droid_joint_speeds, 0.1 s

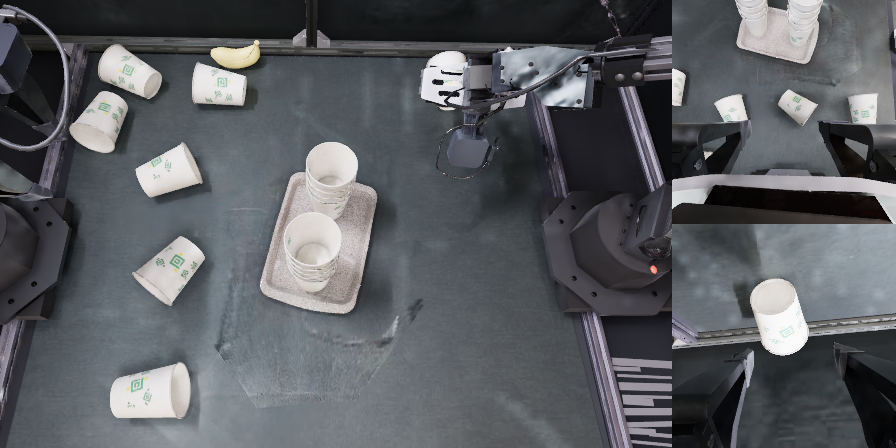R joints -29 -5 42 -45 47 -82, 260 -235 105, 57 -5 -82, 9 100 0, 62. L joints 6 -50 35 -1 76 7, 14 272 279, 0 -48 -88, -100 -2 1, 63. Camera -244 0 711, 40 -5 -92, -2 -100 5

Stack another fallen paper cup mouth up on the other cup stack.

[-0.18, 0.02, 0.08, -0.14, -0.20, -0.06, 0.00, 0.00, 0.00, 0.00, 0.00, 0.00, 0.00, 0.00]
